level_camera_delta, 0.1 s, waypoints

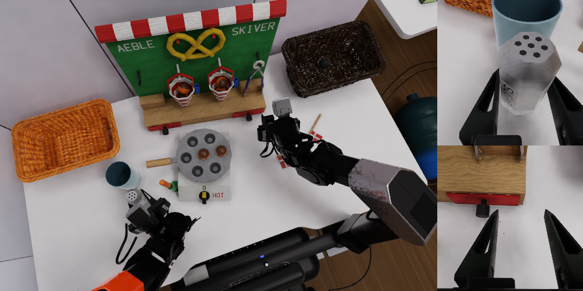R 155 753 301, -17 55 82, 98 -1 21, 42. L -227 771 65, -64 29 71, 74 -1 67, 41. Camera 845, 0 96 27, 100 0 0

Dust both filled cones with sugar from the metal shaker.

R520541470507504502492 L525402516523508462459
